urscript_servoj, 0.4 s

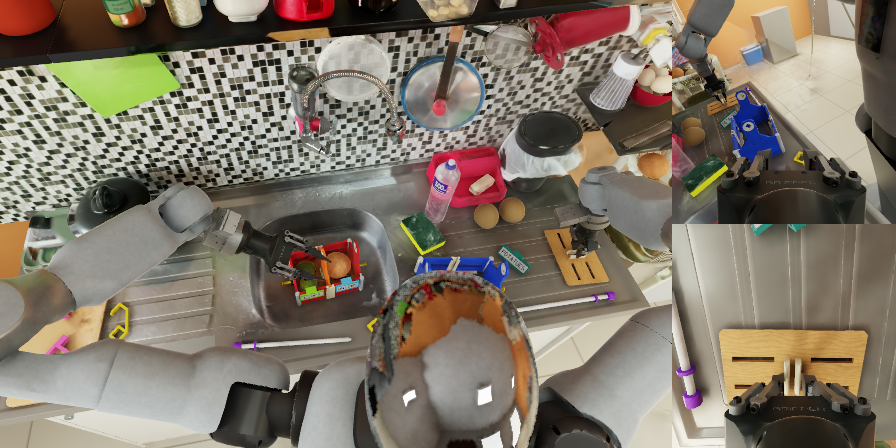R joints -126 -54 46 74 29 0 -52, 535 -498 116, 6 -25 -97, 97 23 0, 20. L joints 58 28 -7 -120 -72 -26 59, 288 154 341, -2 -87 -49, -95 17 -26, 39. Camera -108 80 1127, 54 7 -84, 12 -99 0
servoj([-2.1932, -0.9358, 0.8039, 1.2932, 0.5026, -0.0012, -0.9056]) # right
rq_move(205) # right
servoj([1.0202, 0.4954, -0.1193, -2.0954, -1.2539, -0.4491, 1.0363]) # left
rq_move(158) # left

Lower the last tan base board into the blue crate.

servoj([-2.1345, -0.9357, 0.7993, 1.3119, 0.4988, 0.0074, -0.9469]) # right
rq_move(235) # right
